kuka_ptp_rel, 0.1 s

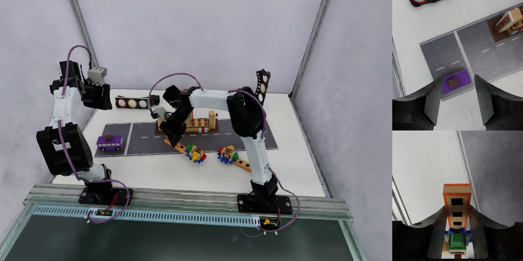R joints 51 114 93 -48 -22 -21, 226 63 94, -9 49 -87, 96 -17 -20, 31. L joints 21 62 66 -47 27 24, 289 347 238, 76 -20 -62, -26 -97 0, 48. Camera -459 -83 819, 72 5 -69, 6 -100 -1

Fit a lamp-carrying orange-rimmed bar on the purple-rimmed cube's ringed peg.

R: PTP_REL {A1 -0.82, A2 -1.26, A3 -2.12, A4 2.86, A5 -1.69, A6 3.55}
R: GRIP(0.0)
L: PTP_REL {A1 -0.86, A2 0.11, A3 -0.07, A4 0.36, A5 1.08, A6 -1.03}
L: GRIP(53.3)
